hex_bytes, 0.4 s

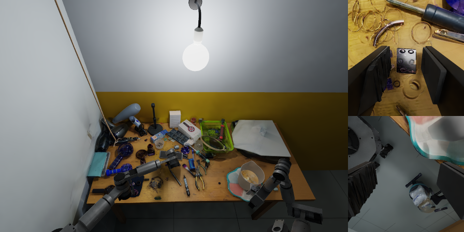R 469 1018 364, -1 100 0, 76 0 65, 72. L 9 1094 668, 4 90 43, 99 0 -11, 36. Camera 1133, 2 71 70, 100 -2 0

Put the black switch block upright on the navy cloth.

8008008008008008000077FF80F8097FD80680E7F9
